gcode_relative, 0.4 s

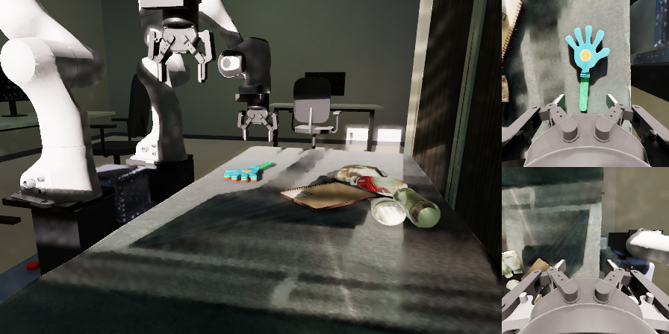R 329 -251 308, -2 0 -100, -100 -1 2, 85. L 379 200 114, 2 1 -100, -99 15 -1, 85. Camera 691 -949 295, -28 93 -23, 96 28 0

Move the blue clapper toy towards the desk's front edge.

T2 G91 G1 X1.7 Y-2.2 Z-21.6 A0.0 B0.2 C-1.0 S84.9
